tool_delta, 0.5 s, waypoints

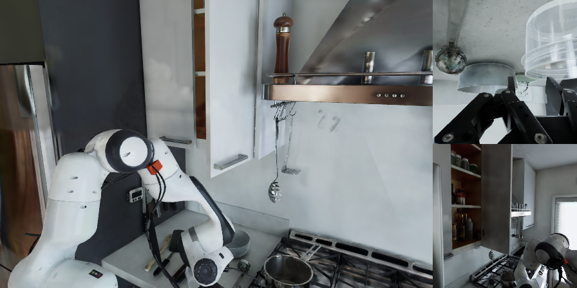R -18 724 977, 4 57 82, -100 -3 7, 42. Camera 822, 0 23 97, 100 0 0

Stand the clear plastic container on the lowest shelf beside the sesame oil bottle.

R508498525500501497500
